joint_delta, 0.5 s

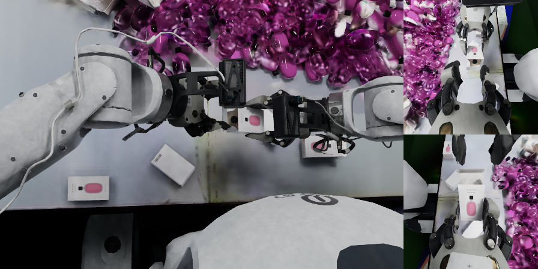R joints 19 -39 -57 -118 -33 -11 -9, 265 -52 130, 0 82 -57, 100 0 0, 51. L joints 61 -41 -42 -120 42 -37 -36, 276 16 183, 0 -82 -57, -100 0 0, 43. Camera 153 197 857, 11 -21 -97, -2 -98 21

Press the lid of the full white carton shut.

R500500500500500500500497 L530504504500539500528479
